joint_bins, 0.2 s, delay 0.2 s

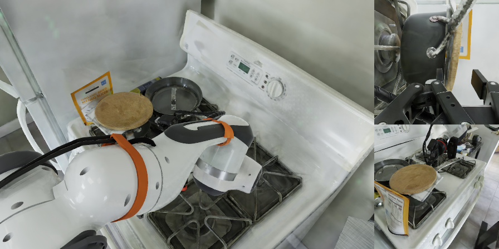R joints -18 33 14 -99 69 86 -42, 592 205 140, -19 98 -11, 0 11 99, 43. Camera 288 -301 791, 44 51 -74, 76 -65 0

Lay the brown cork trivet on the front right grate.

128 128 128 128 128 128 128 121
